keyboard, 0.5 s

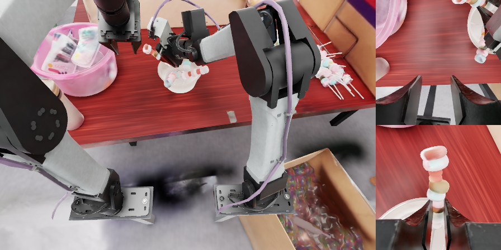R -83 472 555, -78 42 46, 33 -34 88, 15. L -162 340 433, -11 87 48, 99 7 9, 43. Camera 566, 1 87 50, 100 -1 0

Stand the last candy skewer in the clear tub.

R> d7 f6 s2 l2 x2 L> x1
